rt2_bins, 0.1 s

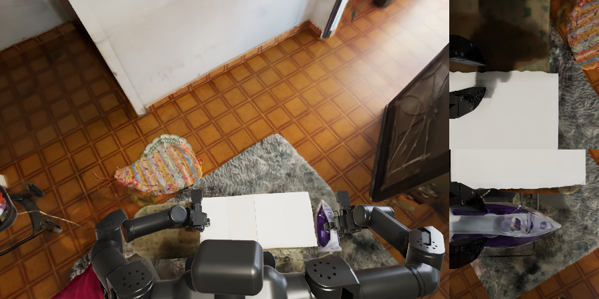R 220 -490 69, 0 0 -100, -3 -100 0, 39. L 273 126 23, 0 0 -100, 2 -100 0, 36. Camera 68 -5 1410, 40 0 -92, -5 -100 -2

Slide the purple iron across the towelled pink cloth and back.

0 128 128 128 128 128 128 255 128 128 128 128 128 128 178
